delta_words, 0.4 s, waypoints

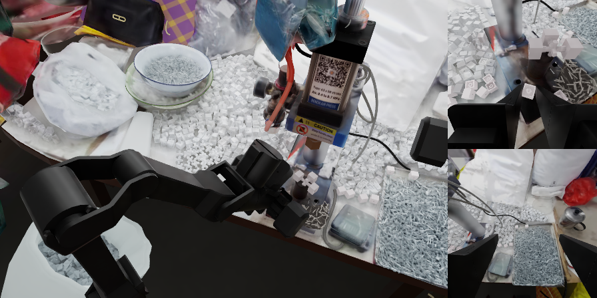R 371 424 354, 27 64 72, 93 0 -36, 86. L 121 657 427, 58 67 46, 63 0 -78, 16. Camera 712, 0 77 64, 100 0 0

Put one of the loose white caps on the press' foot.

R right 0 tipaway 0 L right 4 down 4 near 2 tipaway 0 close 5
